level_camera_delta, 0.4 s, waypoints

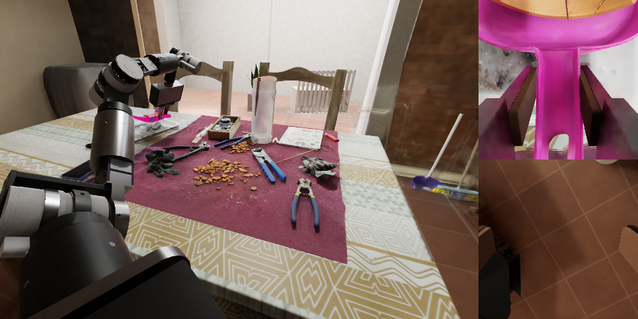R 539 230 -291, 19 96 22, 64 4 -76, 74. L -359 316 1042, -36 90 24, 55 0 84, 24. Base. Head 50 28. Camera 387, 0 46 89, 100 0 0

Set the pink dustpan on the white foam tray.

R500500500 L497519494497500496476 B500500499 E499500
